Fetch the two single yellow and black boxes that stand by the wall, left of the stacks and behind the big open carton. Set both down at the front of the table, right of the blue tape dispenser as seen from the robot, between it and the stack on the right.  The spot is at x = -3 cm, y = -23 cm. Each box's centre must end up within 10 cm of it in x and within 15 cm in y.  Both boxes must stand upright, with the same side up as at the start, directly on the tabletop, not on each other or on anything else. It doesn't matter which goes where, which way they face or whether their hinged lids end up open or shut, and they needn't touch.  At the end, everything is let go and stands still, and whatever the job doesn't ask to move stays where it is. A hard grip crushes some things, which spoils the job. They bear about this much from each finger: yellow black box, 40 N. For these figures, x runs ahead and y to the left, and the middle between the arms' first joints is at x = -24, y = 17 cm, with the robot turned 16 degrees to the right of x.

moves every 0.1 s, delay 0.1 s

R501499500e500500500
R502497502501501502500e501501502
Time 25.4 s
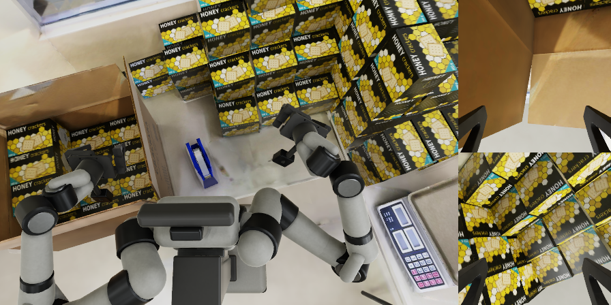C573 R539694334500562578414460532090e572720239 L412695314502562578400503500090e392698207

R505493504502501504500e501502504
R508490507502502507500e501504506
R511486509503503510500e501505508
R514482510505504512500e501506509
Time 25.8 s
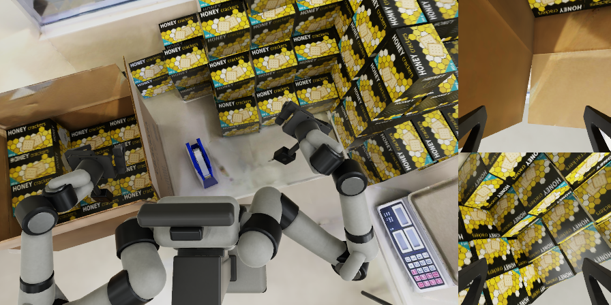C573 R540692336497562578417454533090e572721241 L412695314502562578400503500090e392698207

R517480511506504514500e501507511
R518478513506503516500e501507514
R520476515506503518500e502507517
R521474516506503519500e502507519
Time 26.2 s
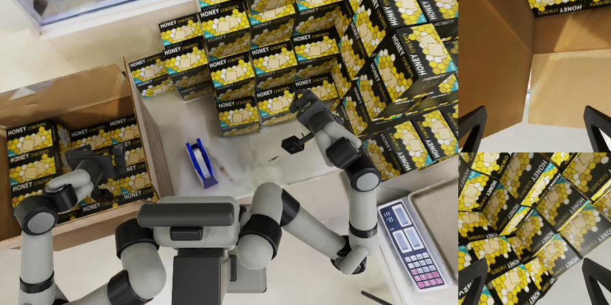C573 R546686341488556582430437533090e573724245 L412695314502562578400503500090e392698207

R522474518506503520500e502508521
R522473519507503522500e501508523
R522473521506502523500e501508526
R522473523506501524500e500506529
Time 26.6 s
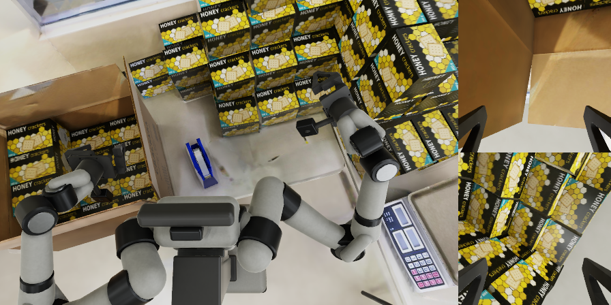C573 R554678348476546585453418531090e573727253 L412695314502562578400503500090e392698207

R520473526505500525500e500505531
R516474528505499526500e499504533
R512475531504498526500e498502536
R507475533503496525500e497499538
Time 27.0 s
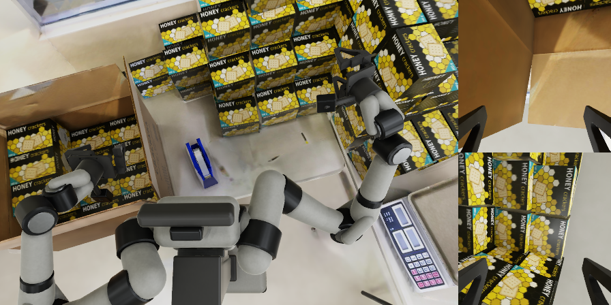C573 R560671360461532586485405528090e573728265 L412695314502562578400503500090e392698207

R501475537501494524500e496495541
R493475539500493523500e495492542
R483475541499492522500e493489543
R474475542497491520500e491486543
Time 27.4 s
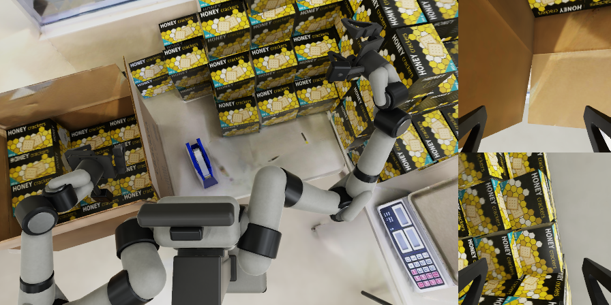C573 R559664375445518582515406530090e571727280 L412695314502562578400503500090e392698207

R464475543495489518500e490482544
R453474541494489515500e488478543
R443473538494488512500e486474541
R433474533493488509500e484471539
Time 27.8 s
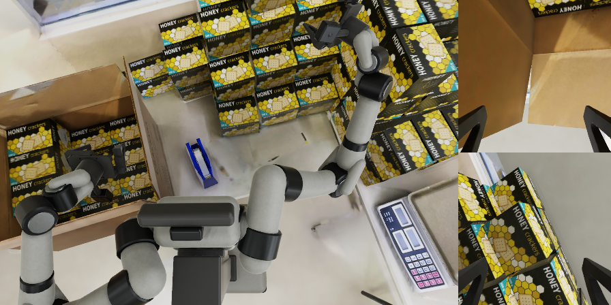C573 R542658393430511571531415543090e567720297 L412695314502562578400503500090e392698207

R426476529491488506500e482468537
R418479522491488503500e480465535
R413481515491489499500e479463531
R411486508491490496500e477461528
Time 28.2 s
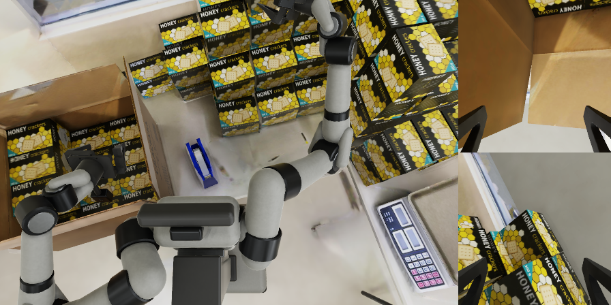C573 R511653404418515555528426561090e560709310 L412695314502562578400503500090e392698207

R411491502492491493500e476460524
R413497496492492490500e475459520
R417503491493494488500e475459516
R424507487494496486500e474460512
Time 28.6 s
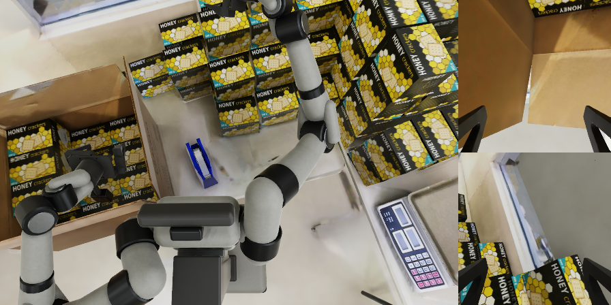C573 R476654405414531541511434574090e550694319 L412695314502562578400503500090e392698207

R431513485496497484500e474461509
R439518485497499484500e475463506
R448521484498500483500e476465503
R457522485500501482500e476467500
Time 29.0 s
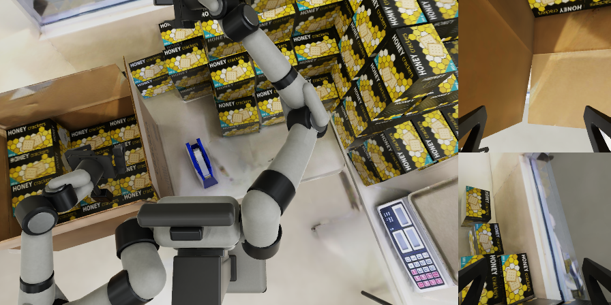C573 R449663399422552534494440580090e541680323 L412695314502562578400503500090e392698207

R466522487501503483500e477469498
R473522489502503484500e479471496
R481521492503504484500e480474495
R487519495504504485500e482477495
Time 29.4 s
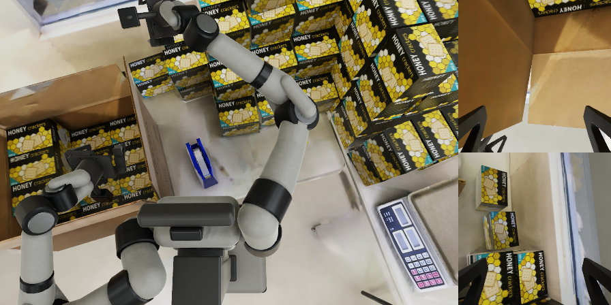C573 R436675393438569536483443580090e533669322 L412695314502562578400503500090e392698207

R491516496504504487500e484480494
R495513497504504488500e486483494
R499510499504504490500e488485495
R499507500504503492500e490488495
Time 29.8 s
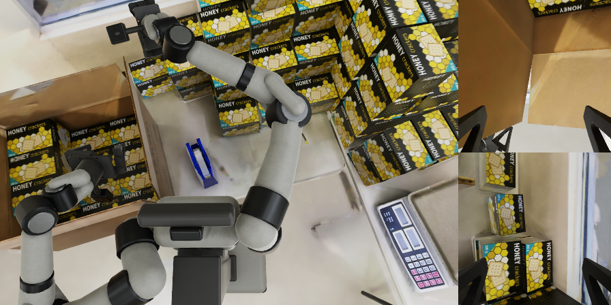C573 R433683391452578541477444579090e527663321 L412695314502562578400503500090e392698207

R500505501503502494500e493491496
R501501501502501496500e495494498
R501499502e498497499
R501499502
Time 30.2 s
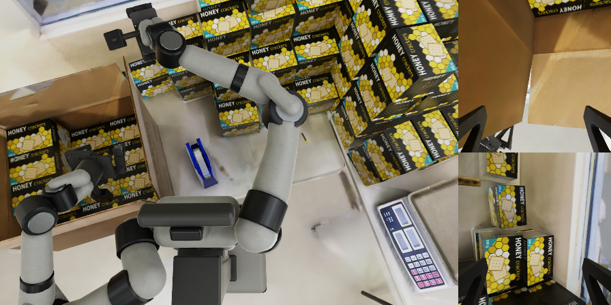C573 R433685391458580544474443578090e525660319 L412695314502562578400503500090e392698207

hold
hold
R501499501
hold
R497509511501501499500
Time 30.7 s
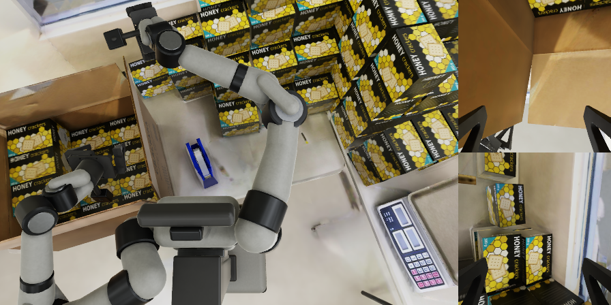C573 R433684391459579545474443578090e524660320 L412695314502562578400503500090e392698207

R493519521502502499500
R487535533502502498500
R482544539502501498500
R480554536502501498500
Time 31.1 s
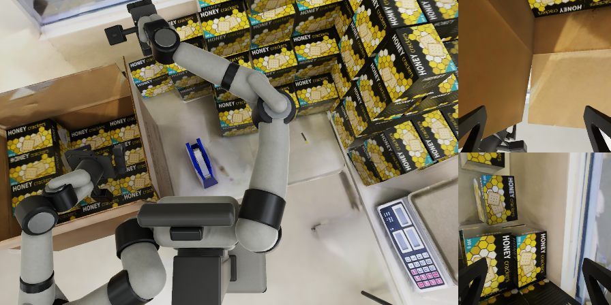C573 R431692402463579549476441577090e517664322 L412695314502562578400503500090e392698207

R477558528501501499500
R476563515
R477565506500499501500
R479567500
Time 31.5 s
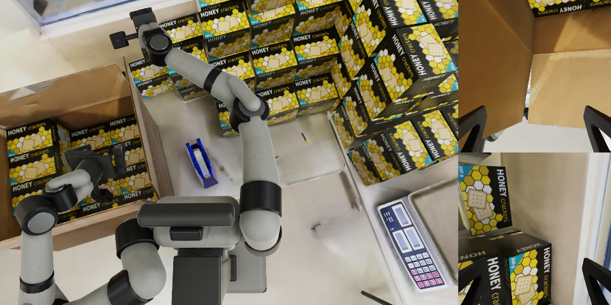C573 R424714413466578552477439576090e505675325 L412695314502562578400503500090e392698207

R481568498
R483559497500499501500
R484549496
R487534497
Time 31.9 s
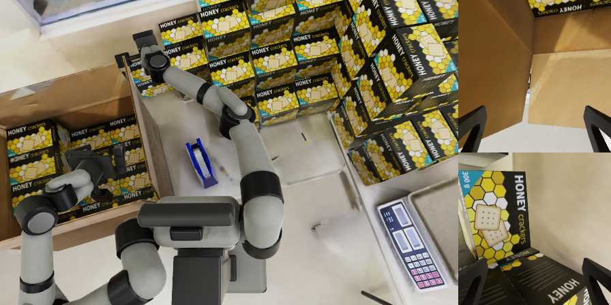C573 R419738414466578553477439575090e498687326 L412695314502562578400503500090e392698207

R490525496
R494513498
R496505498
R498501499
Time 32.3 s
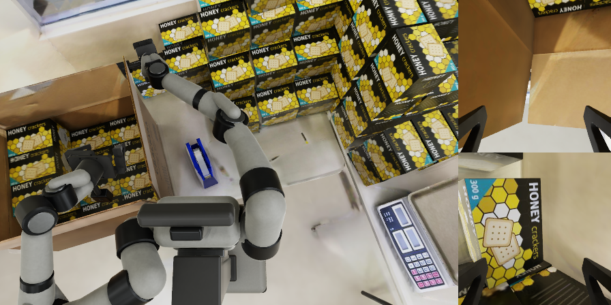C573 R416747413466578553477439576090e494691325 L412695314502562578400503500090e392698207

R498500500
hold
R498500499
hold
hold
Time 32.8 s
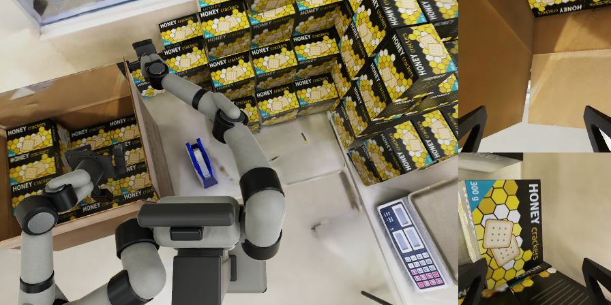C573 R416746413465578553476439575090e494691325 L412695314502562578400503500090e392698207

hold
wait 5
R500503499501499500500
R499506499501498500500
R501509498501497499500
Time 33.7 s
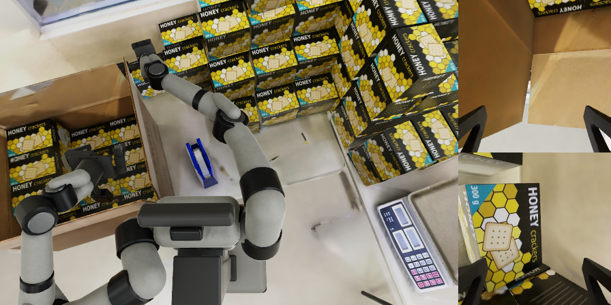C573 R414746413464577553476438574090e494692325 L412695314502562578400503500090e392698207

R502509499
R504508500501499498500
R502508499502498499500
R501509499502498499500
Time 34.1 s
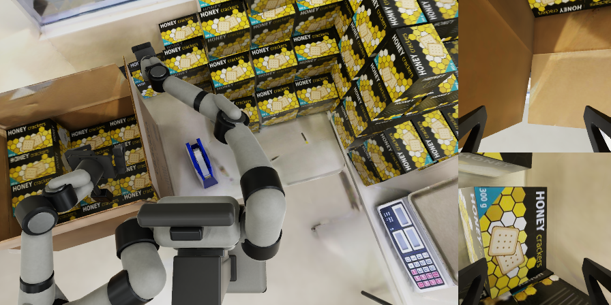C573 R414749412463577552473437573090e495693326 L412695314502562578400503500090e392698207

R503509499501498499500
R502508500
R503508501501499499500
R502509501
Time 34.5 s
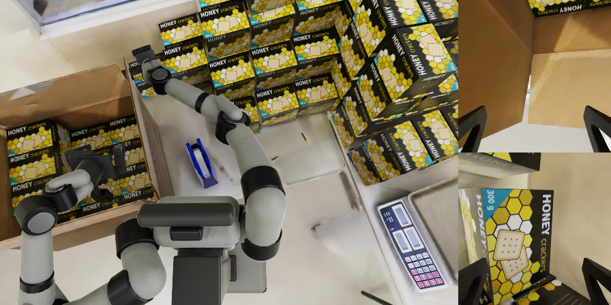C573 R414752411462576553471436571090e495695326 L412695314502562578400503500090e392698207

R501508500
R502509500
R499508500
R498508500
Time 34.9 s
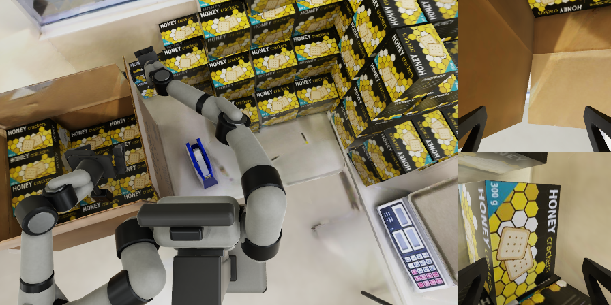C573 R415755412462576553471436571090e495696325 L412695314502562578400503500090e392698207

R499507500
R499507500
R499507500
R499507501
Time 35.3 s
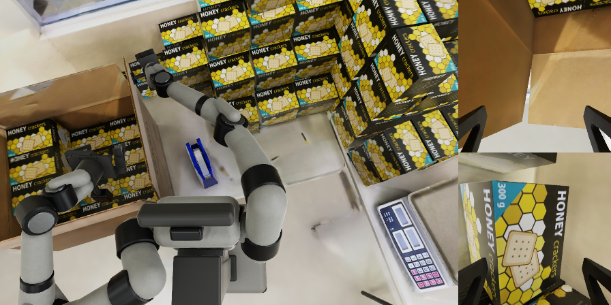C573 R415758411462576553470436571090e494697325 L412695314502562578400503500090e392698207

R498506501
R498503500
hold
hold
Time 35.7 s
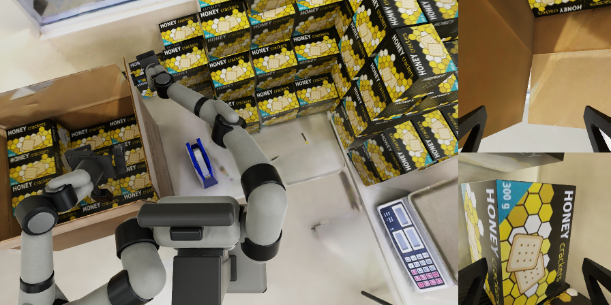C573 R415760412462576553470436571090e492698325 L412695314502562578400503500090e392698207

hold
R498498503
R497496506
R496495506
R496495505
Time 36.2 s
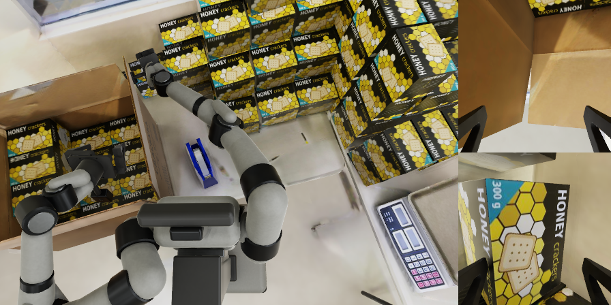C573 R414759414462575554471435570090e490697324 L412695314502562578400503500090e392698207

R496494504
R496494503
R497493502
R498493501
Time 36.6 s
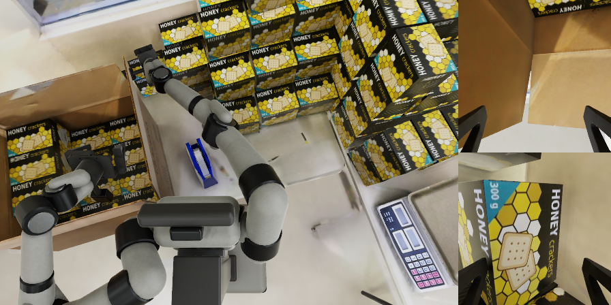C573 R413757416462575554471435570090e487696324 L412695314502562578400503500090e392698207

R499494501e503502502
R499493502e504503502
R499493501
R503498501
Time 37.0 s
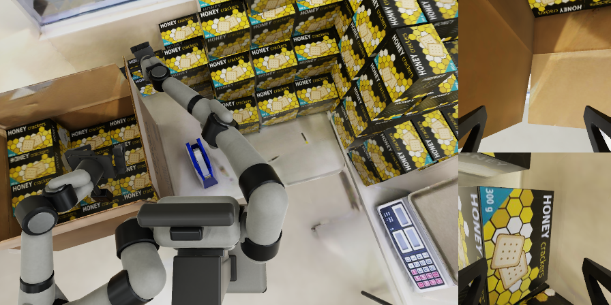C573 R411753416461575554470434569090e487696324 L412695314502562578400503500090e392698207

R505498502
R505497502
R505497502
R505495502
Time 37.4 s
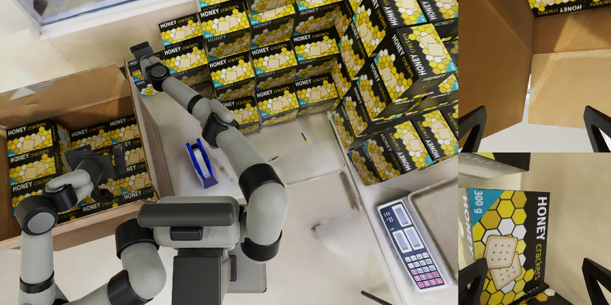C573 R411753416461575553471435570090e488696324 L412695314502562578400503500090e392698207

R508497490
R513499480
R514515489e524512504
R515528507e503516500
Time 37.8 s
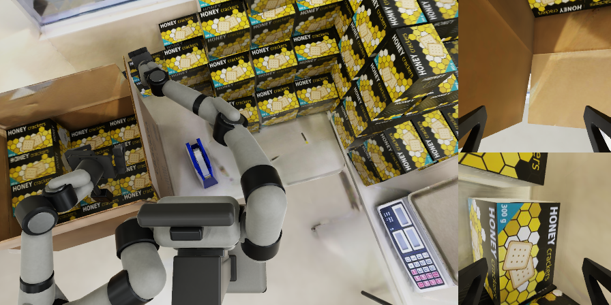C573 R411752409460576552469436570090e493696325 L412695314502562578400503500090e392698207

R508526511
R498512507
R489491507
R488488504
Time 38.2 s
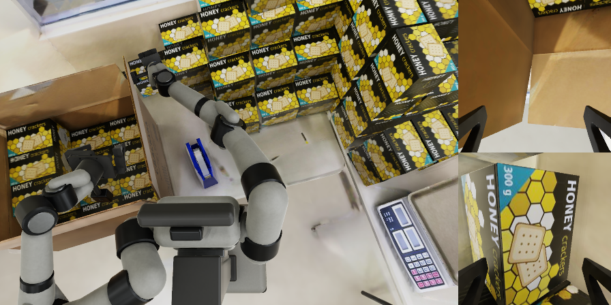C573 R415760414463576553471436572090e492699325 L412695314502562578400503500090e392698207

R495491505
R499491505
R498490504
R497489504
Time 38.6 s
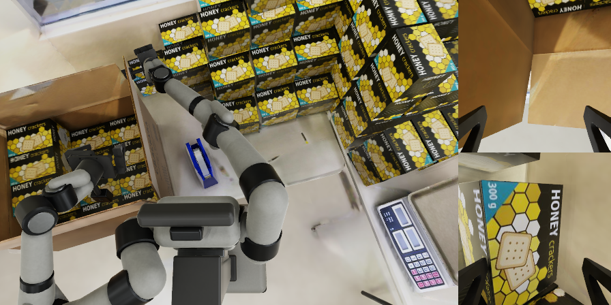C573 R413757416462576553472436571090e487697324 L412695314502562578400503500090e392698207

R497489503e500499501
R498489501e503501502
R499487501502499500490
R505490503502500500490
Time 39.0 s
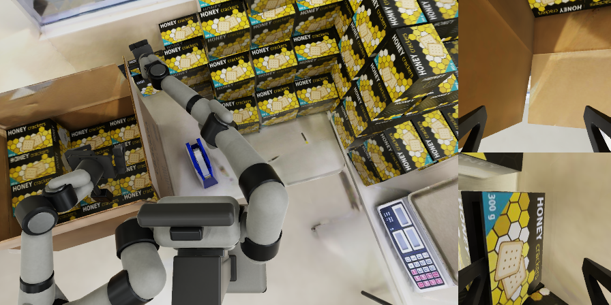C573 R410751417460574553470434569087e487696324 L412695314502562578400503500090e392698207

R509489506503502500475
R507486507504502500481
R502485508505501501475
R501485512506501502487
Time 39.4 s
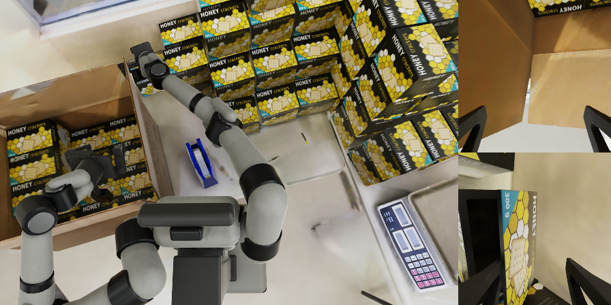C573 R411748417460572556471432567055e489696325 L412695314502562578400503500090e392698207

R499487516506500502483
R496488517506500502492
R499488494501500501495
R504488472495500500500
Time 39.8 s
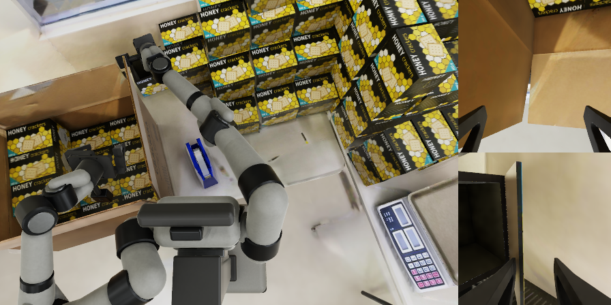C573 R411743423458567562474426562035e488693325 L412695314502562578400503500090e392698207

R519486472494503498500e552498511
R531502484495505497500e545508510
R530528487493506497500
R521539483492504497500
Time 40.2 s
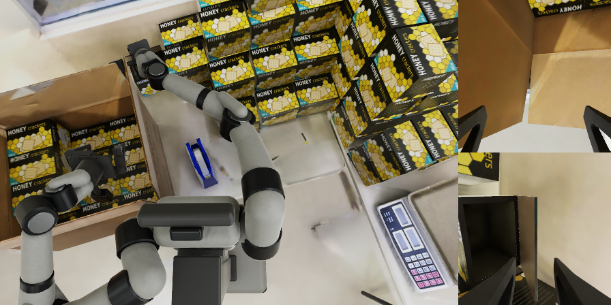C573 R413739412458569559475429566035e499692327 L412695314502562578400503500090e392698207

R507519488496502499500
R502514495497501500500
R502517497496502499500
R501520497496502499500
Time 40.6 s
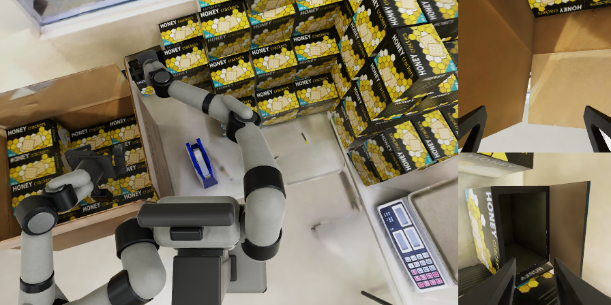C573 R416748409461574555476434571035e502696327 L412695314502562578400503500090e392698207

R500517497497501500500
R499513497497500500500
R500511499
R500509499
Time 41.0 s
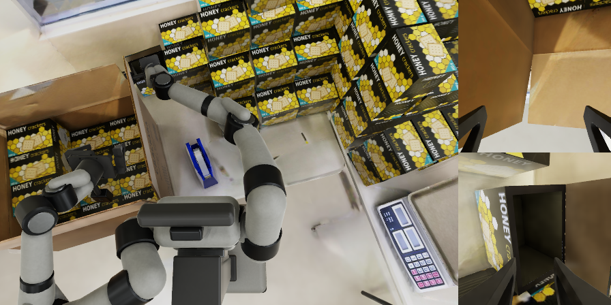C573 R416754408462576552477437574035e501698326 L412695314502562578400503500090e392698207

R499508498499501499500
R499508498499501500500
R499508498498500500500
R501506499
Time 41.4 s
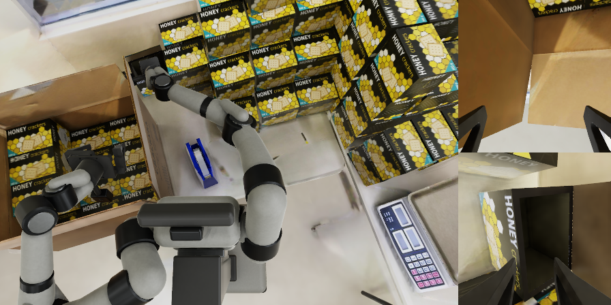C573 R416757407462577551477438575035e500699326 L412695314502562578400503500090e392698207

R502504500
hold
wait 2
R501512506499503499500
R501523512499505499500
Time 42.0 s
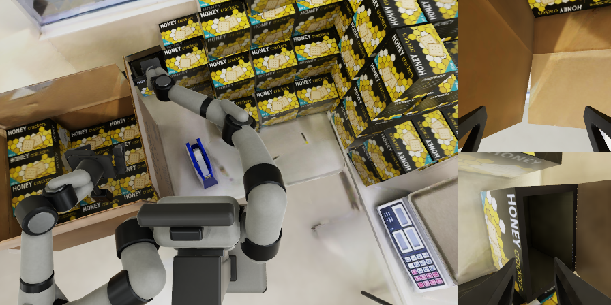C573 R416759408463577551478439576035e498700326 L412695314502562578400503500090e392698207

R499528508497504499500
R495525501496501500500
R492516498497499501488
R494511497498499501488
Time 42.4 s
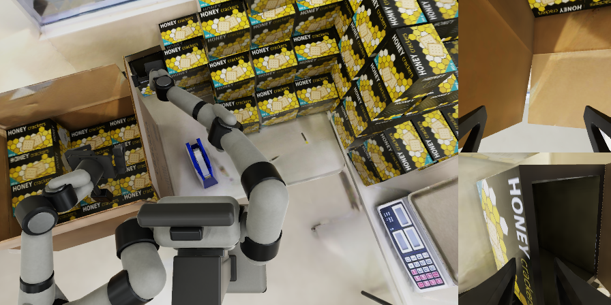C573 R417768411466580550480442579033e490702324 L412695314502562578400503500090e392698207

R498506495498500500484
R500504492497500499490
R501504488495500499491
R504503488494501499494
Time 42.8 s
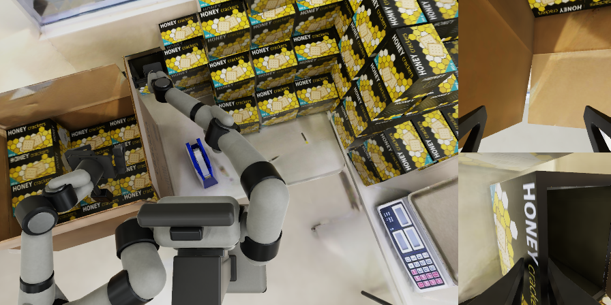C573 R415770409465580548480443580019e488702323 L412695314502562578400503500090e392698207

R507503489493501498488
R507502489492501497490
R508499491493501497492
R507492495495501498500e509498503
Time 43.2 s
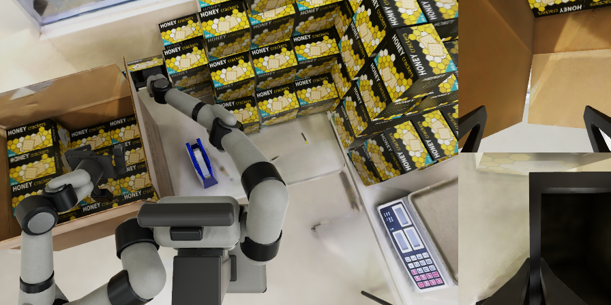C573 R416772403467586539479453586008e491702324 L412695314502562578400503500090e392698207

R504479498496500498500
R502470501
R501474505
R500486504
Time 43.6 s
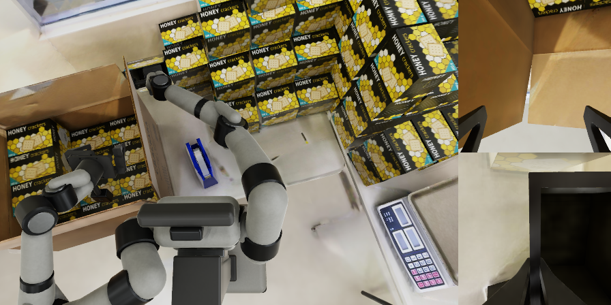C573 R417766401470589534477458588007e494700325 L412695314502562578400503500090e392698207

R501496502
R501497502
R501497502
R502497502
R501497502
R500496501
R499497501
hold
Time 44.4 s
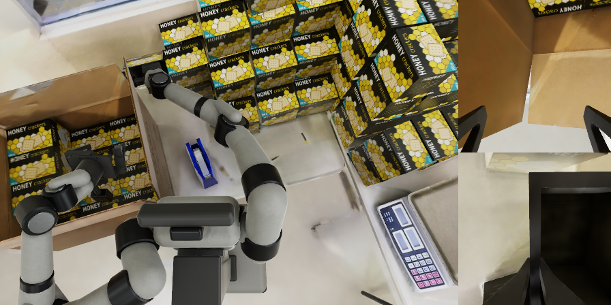C573 R418764402470589535478458588007e495699325 L412695314502562578400503500090e392698207

hold
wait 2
R499489500499498502500
R497476500498497504500
R493455501499495505500
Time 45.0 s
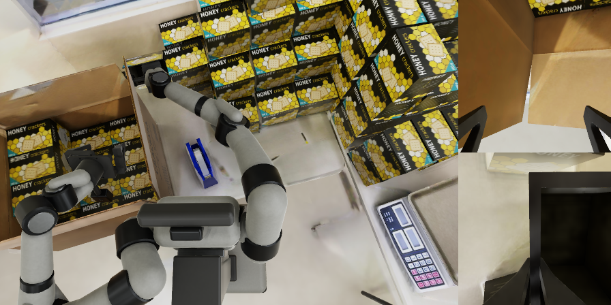C573 R417762401468589533478459588007e496697326 L412695314502562578400503500090e392698207

R493444502500494505500
R494434501501495504500
R497431501501498502500
R499430501
